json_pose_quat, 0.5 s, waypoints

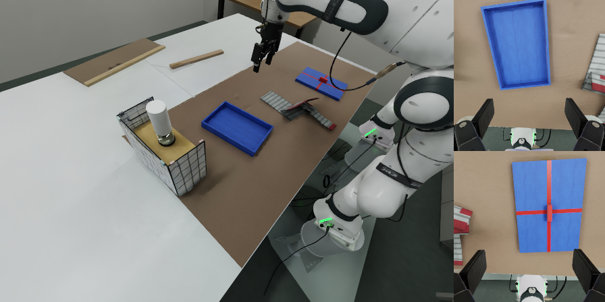R 505 -358 362, -6 1 -100, 4 -100 -1, 88. L 583 352 346, -3 1 -100, 2 -100 -1, 87. Camera 264 981 717, 32 -49 -81, -74 -66 11
{"right": {"position": [0.505, -0.358, 0.362], "rotation": [0.004, -0.999, -0.020, 0.030], "gripper": 0.088}, "left": {"position": [0.583, 0.352, 0.346], "rotation": [0.004, -1.000, -0.012, 0.017], "gripper": 0.087}}

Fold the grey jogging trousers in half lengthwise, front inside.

{"left": {"position": [0.565, 0.320, 0.322], "rotation": [0.002, -0.994, 0.106, 0.012], "gripper": 0.076}}
